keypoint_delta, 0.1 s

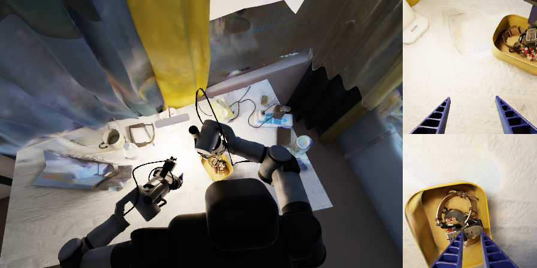R 62 1216 362, 13 99 9, 90 -16 40, 24. L -128 1189 283, 35 71 62, 87 0 -50, 60. Camera 1308, -1 93 36, 100 1 0

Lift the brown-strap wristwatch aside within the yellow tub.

R495511506509499500500500495 L500500500
